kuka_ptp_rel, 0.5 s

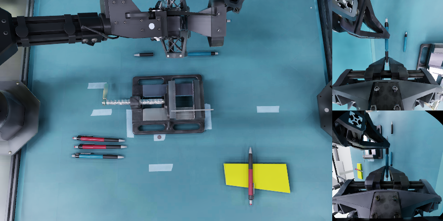R joints -47 22 1 35 78 -52, 223 -96 126, -48 33 -82, 86 0 -50, 9. L joints 15 23 -1 32 48 1, 213 -21 122, 48 -26 -84, -87 -1 -50, 8. Camera -156 1 782, 22 3 -98, -1 -100 -4

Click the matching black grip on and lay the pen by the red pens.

R: PTP_REL {A1 -0.17, A2 -0.13, A3 0.20, A4 -0.12, A5 -0.06, A6 -0.23}
R: GRIP(0.0)
L: PTP_REL {A1 -0.48, A2 3.07, A3 -5.12, A4 -0.75, A5 1.99, A6 0.86}
L: GRIP(0.0)
